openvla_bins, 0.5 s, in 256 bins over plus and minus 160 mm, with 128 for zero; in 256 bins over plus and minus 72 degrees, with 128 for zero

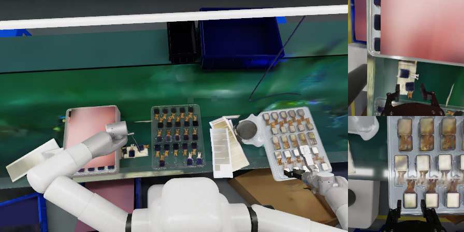R 599 284 1162, -5 3 100, 99 -11 6, 43. L -258 157 1176, -9 40 91, -24 -90 36, 46. Camera 1271, 0 -38 -93

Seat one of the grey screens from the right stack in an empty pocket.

128 130 133 128 128 128 154 128 128 128 128 128 128 169
